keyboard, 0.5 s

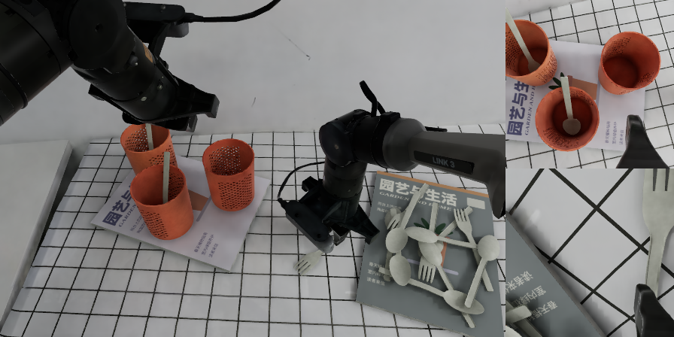R 118 550 340, 1 100 -2, -62 2 78, 17. L -108 301 363, 13 85 50, 96 1 -27, 27. Camera 580, -3 74 67, 100 4 0

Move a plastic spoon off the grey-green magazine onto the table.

R> d99 r56 s15 i8 e55 j1 x1 L> x1
